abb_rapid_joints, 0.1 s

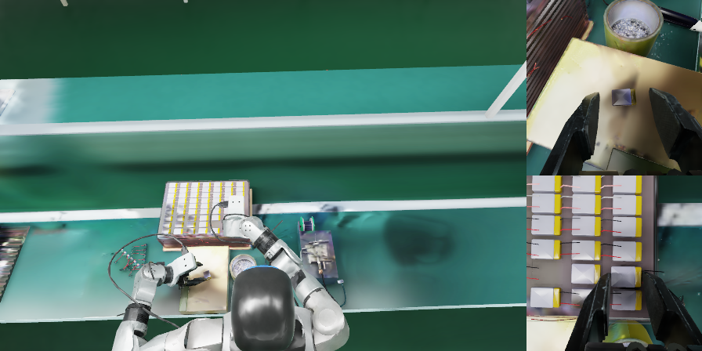R joints -83 14 20 53 85 44 -75, 364 84 108, 50 -1 -87, -1 -100 0, 28. L joints 10 72 7 -7 -32 6 -68, 212 201 82, 24 -72 -65, -95 -32 1, 43. Camera -99 0 1066, 56 0 -83, -2 -100 -2
T_ROB_R: MoveAbsJ [-83.0,13.9,19.6,52.9,84.6,44.3,-74.7], vmax, fine, tool0;
T_ROB_R: g_MoveTo 27.9;
T_ROB_L: MoveAbsJ [10.3,72.1,6.8,-7.2,-32.0,5.6,-68.5], vmax, fine, tool0;
T_ROB_L: g_MoveTo 42.8;

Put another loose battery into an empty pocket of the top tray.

T_ROB_R: MoveAbsJ [-83.0,13.9,19.8,53.8,84.2,43.9,-74.0], vmax, fine, tool0;
T_ROB_R: g_MoveTo 16.9;
T_ROB_L: g_MoveTo 42.9;
